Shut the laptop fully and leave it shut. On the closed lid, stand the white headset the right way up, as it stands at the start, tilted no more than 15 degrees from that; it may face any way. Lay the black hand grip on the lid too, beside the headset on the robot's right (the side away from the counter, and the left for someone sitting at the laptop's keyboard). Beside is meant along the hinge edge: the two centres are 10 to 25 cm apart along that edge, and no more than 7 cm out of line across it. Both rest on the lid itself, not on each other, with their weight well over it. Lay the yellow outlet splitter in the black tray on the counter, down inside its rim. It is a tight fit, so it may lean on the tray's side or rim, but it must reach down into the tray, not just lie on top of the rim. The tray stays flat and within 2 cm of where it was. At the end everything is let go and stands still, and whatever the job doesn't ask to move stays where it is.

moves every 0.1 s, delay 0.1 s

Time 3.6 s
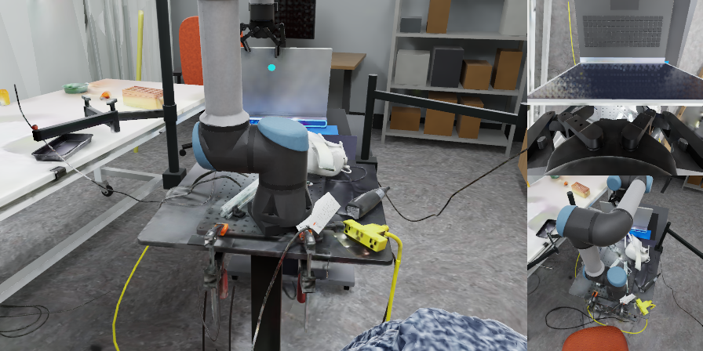C523 R497553623500600500600500493085

R502499516
R502499516
R502499516
R501498515
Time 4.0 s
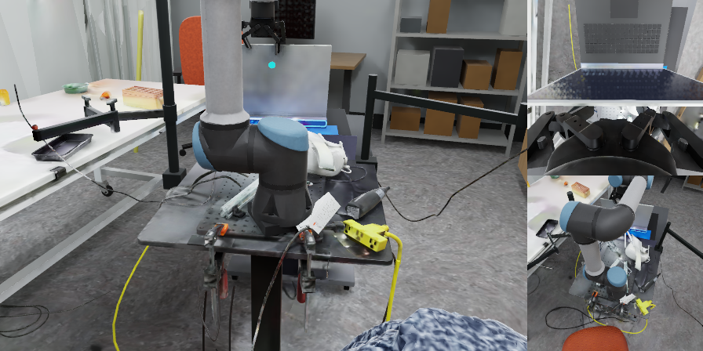C523 R497552629500600500600500493085

R501499510
R501501510
R500502512
R501503516
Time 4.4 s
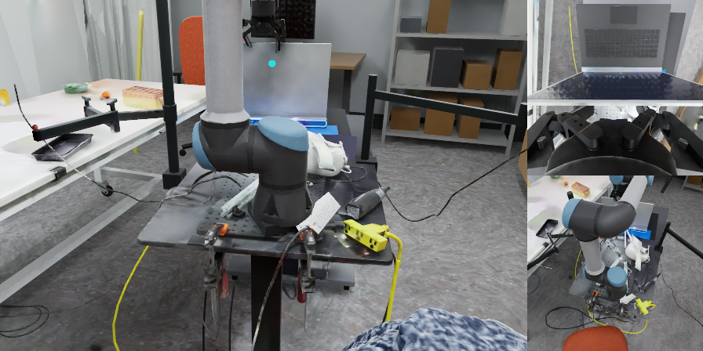C523 R498551633500600500600500493085

R501502516
R501502516
R501502517
R501503517
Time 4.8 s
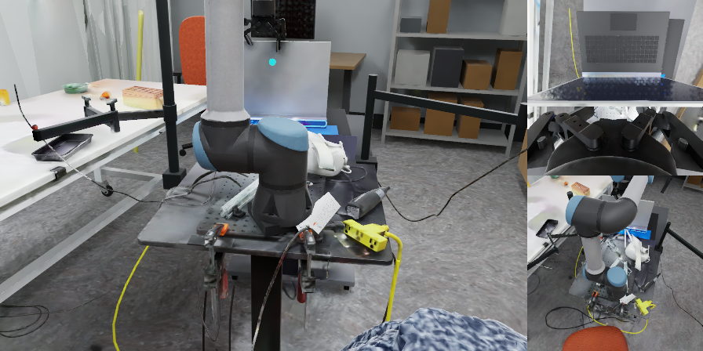C523 R498551639500600500600500493085

R501503516
R500504516
R500506515
R500508515
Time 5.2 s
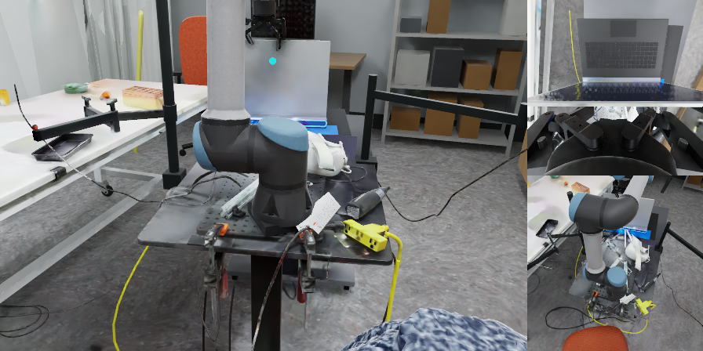C523 R499551645500600500600500493085

R501508515
R501508516
R501508516
R500508516
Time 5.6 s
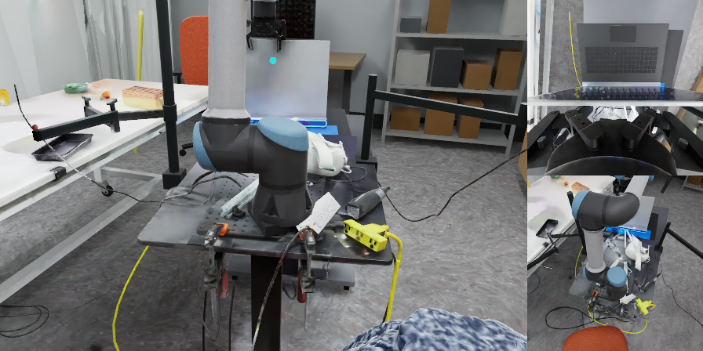C523 R499553650500600500600500493085

R500508516
R500507511
R500508510
R500510510
